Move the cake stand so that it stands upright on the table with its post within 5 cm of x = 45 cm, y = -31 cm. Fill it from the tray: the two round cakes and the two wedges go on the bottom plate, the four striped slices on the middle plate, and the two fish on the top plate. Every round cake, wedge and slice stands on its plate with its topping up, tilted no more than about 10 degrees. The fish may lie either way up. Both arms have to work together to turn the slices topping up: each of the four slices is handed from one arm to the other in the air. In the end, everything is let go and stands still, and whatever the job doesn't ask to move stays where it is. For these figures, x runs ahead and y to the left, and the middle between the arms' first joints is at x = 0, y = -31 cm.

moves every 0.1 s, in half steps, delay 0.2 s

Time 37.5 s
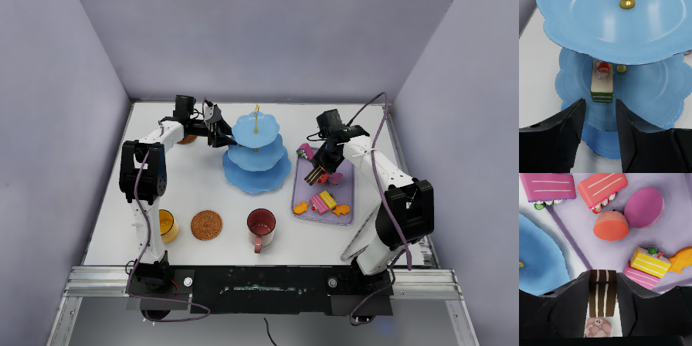C559 R558709378506595532574517435031 L486701408599515503502504400037

R396482371405558610490 L438444484510496495500
R401474392412554607490 L450458446510500502527
R409458416420554603490 L462466412512502507527
R427454444440542584490 L490450362524512515520
R443452462456532569490 L510438327535520521500
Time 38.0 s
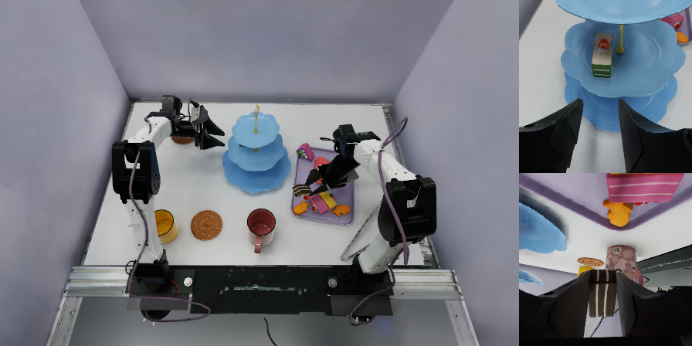C559 R546710358454588491538510408031 L475701406598516506505504400053

R460458481474520548490 L528430317549526530500
R474468490484512532490 L540434314557532538500
R481476493488508521490 L563450325565538549500
R488482493490506516490 L574462344571542557500
R489486494489506513490 L593468385580542567500
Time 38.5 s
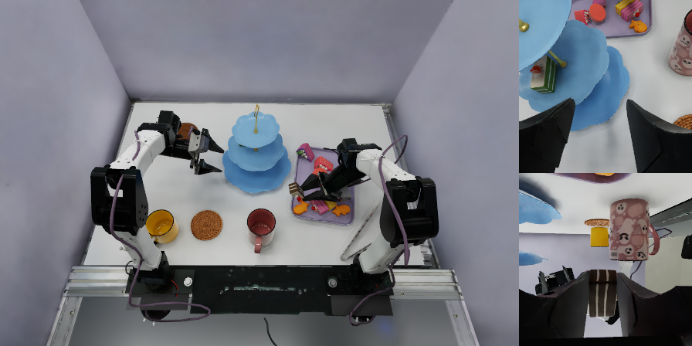C559 R539706352429569484522500402031 L479692374595530498490525404064

R490488492489504513490 L603472422589540573500
R490490492490504511490 L619472464597536573500
R495494492493502508490 L632460501604532572500
R496498494494502504490 L632448518603526563500
R499498496 L625454520600522559500
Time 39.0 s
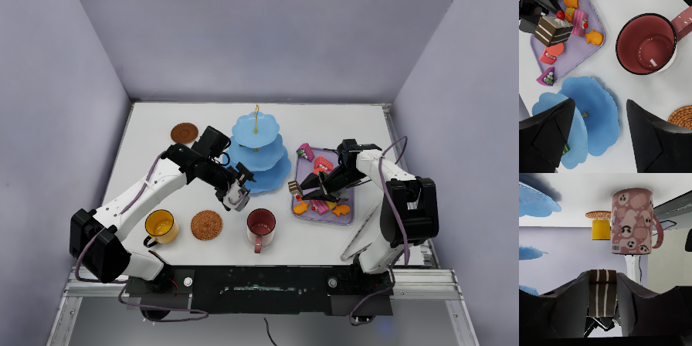C559 R538705352425565484520499402031 L503686345572568488441552438064

L588480517578512549500
L557492519562506540500
L523498532542496524500
L506496536528494510500
L502484530519494500500
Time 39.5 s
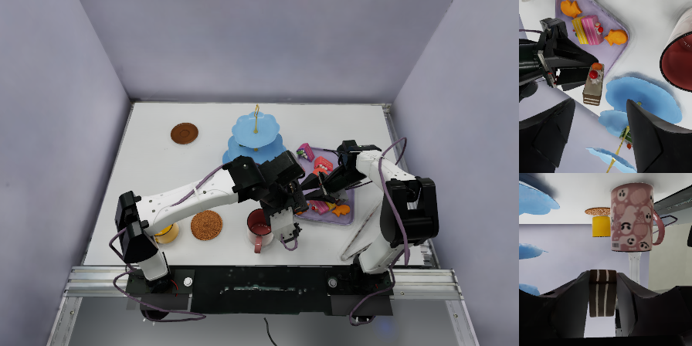C559 R537704352424563484519498402031 L528685341547587511415549479064

L504478525514494497500
L506478519511496493500
L507478517509496493500
L507478515509496493500
L508478513507498492500
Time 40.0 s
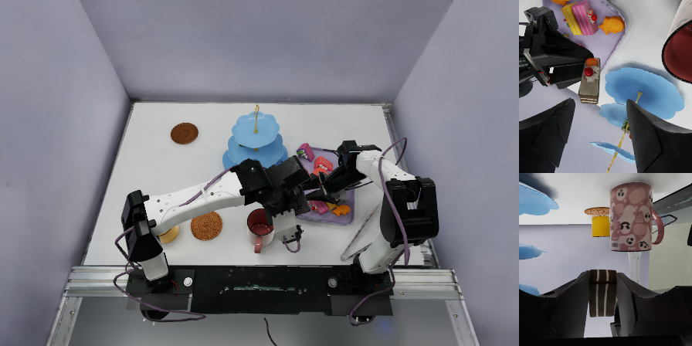C559 R538704352424563483519497402031 L528687343542589518413545481064

L509480512506498494500
L507482509505498493500
L504484508504498495500
L502486505
L501488503
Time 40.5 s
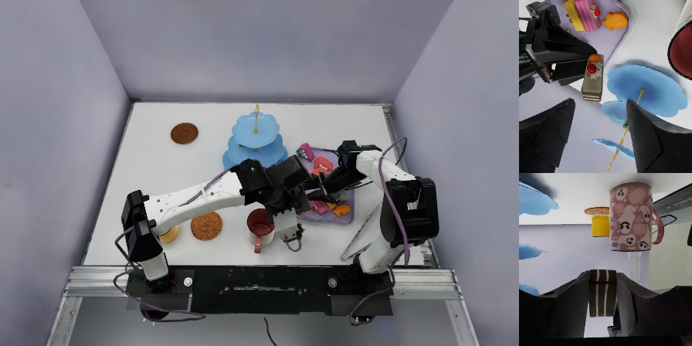C559 R538704352424563483519497402031 L528686344543588521414547482064

L502488501
L500490500
L500490500
L498496499
L498496499
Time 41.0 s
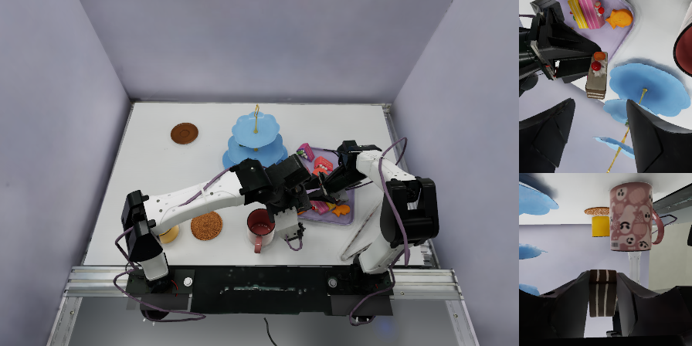C559 R538704352424563483519497402031 L529685345544587522414548482064

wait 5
L499500502497504501500
L501502504497506503500
L505508508493510508500
L511520506489516513500
L514540503488518517500
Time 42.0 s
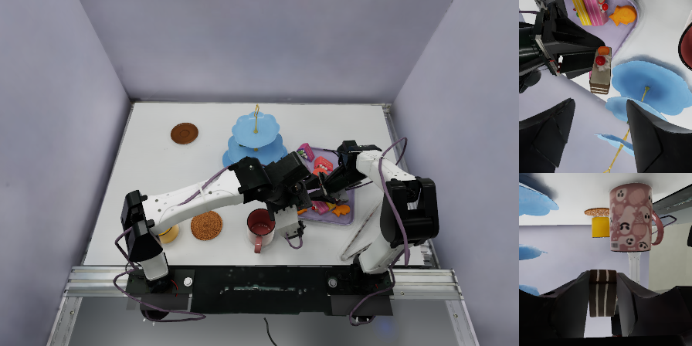C559 R538704352424563483519497402031 L529682346546586523415550483064

L515564499484518520500
L511576493485514518500
L513570492488512515500
L513560492490508509500
L515560493490506509500
